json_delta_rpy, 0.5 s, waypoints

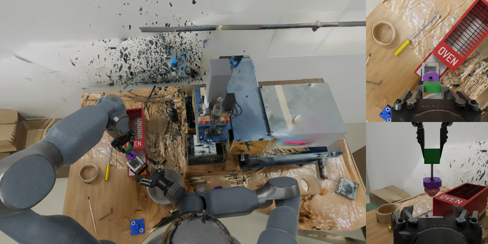R 399 189 149, 67 72 -18, 73 -68 -1, 78. L 432 223 253, -1 0 -100, 68 -73 -1, 34. Camera 48 24 1187, 47 -3 -88, -5 -100 1

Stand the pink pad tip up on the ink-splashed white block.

{"right": {"position": {"x": 2.4, "y": 0.7, "z": 32.7}, "rotation": {"roll": 13.2, "pitch": -12.8, "yaw": 1.6}}, "left": {"position": {"x": 0.0, "y": 0.2, "z": -0.1}, "rotation": {"roll": -0.1, "pitch": 0.0, "yaw": 0.0}, "grip": 0.00}}
